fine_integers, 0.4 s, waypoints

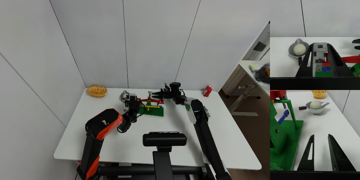R 518 -34 66, 8 98 -16, 100 -9 -1, 23. L 421 114 149, 100 1 -9, 1 -100 1, 26. Camera -125 74 773, 70 4 -71, 5 -100 -1
51806,-3440,6581,-13936,-12726,-11851,2334,42054,11441,14877,-23124,-195,-21209,2586

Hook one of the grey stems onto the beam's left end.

51814,-3444,6608,-13918,-12743,-11860,2415,42175,11447,14723,-23464,514,-21376,0
